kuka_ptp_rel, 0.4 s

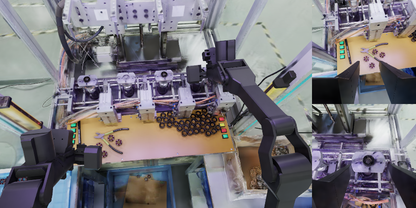R joints 3 129 105 -24 0 0, 593 -220 204, 66 3 -75, 4 -100 0, 59. L joints 1 72 46 -26 5 7, 330 240 233, 61 -8 -79, -14 -99 0, 31. Camera 149 22 832, 45 -5 -89, -9 -100 1

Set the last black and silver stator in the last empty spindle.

R: PTP_REL {A1 -2.18, A2 -13.90, A3 -11.31, A4 -2.91, A5 -2.11, A6 -2.23}
R: GRIP(60.2)
L: GRIP(31.4)
